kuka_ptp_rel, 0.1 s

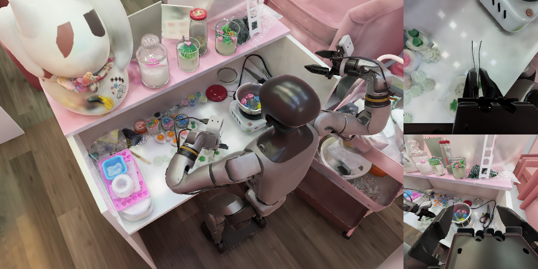R joints 40 -62 -106 -23 82 74 49, 165 -280 331, 88 36 -31, 36 -93 -5, 82. L joints -39 60 -36 -34 -101 67 31, 210 56 51, 27 -46 -85, -75 -65 12, 8. Camera -235 423 1005, 45 -30 -84, -55 -84 1

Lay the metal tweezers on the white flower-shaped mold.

L: PTP_REL {A1 2.25, A2 2.25, A3 1.58, A4 -2.03, A5 0.24, A6 -0.77, A7 -0.77}
L: GRIP(0.0)
